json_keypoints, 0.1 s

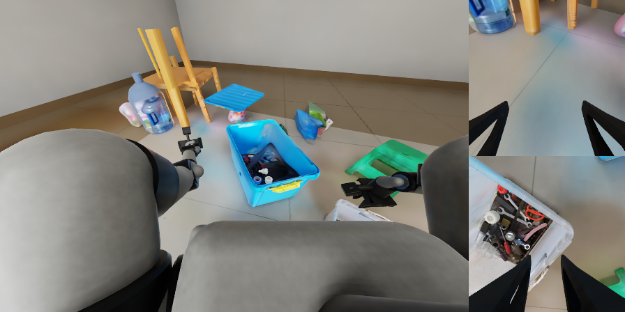R 300 -432 246, 0 0 -100, 100 -6 0, 36. L 718 346 206, 85 24 -47, 27 -96 0, 89. Base. Camera 63 59 751, 70 1 -71, 1 -100 -1
{"right": {"points": [300.1, -431.7, 366.0, 272.5, -430.1, 245.9, 328.4, -433.2, 246.1]}, "left": {"points": [616.3, 316.8, 261.6, 733.4, 293.3, 205.7, 703.4, 398.5, 205.6]}, "base": [0.0, 0.0, 0.000]}

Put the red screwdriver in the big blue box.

{"right": {"points": [279.9, -446.2, 350.7, 250.2, -444.5, 231.2, 305.6, -447.2, 230.3]}}
